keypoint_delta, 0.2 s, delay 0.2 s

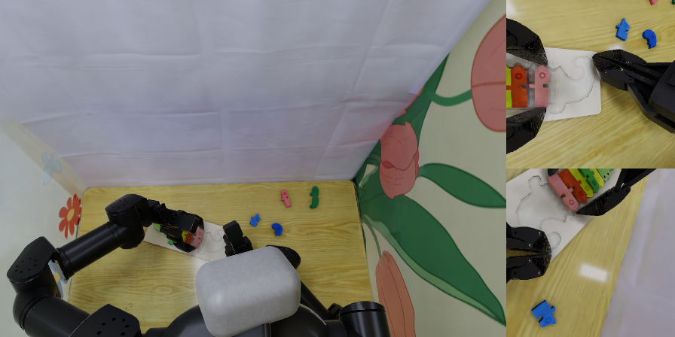R -66 1261 256, -29 77 57, 89 0 45, 0. L -174 1258 238, 46 87 -16, -34 0 -94, 66. Camera 1280, 1 93 37, 100 -1 0

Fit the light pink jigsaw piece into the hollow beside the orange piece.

R500503499500500500500500500 L500505500503500511496500491
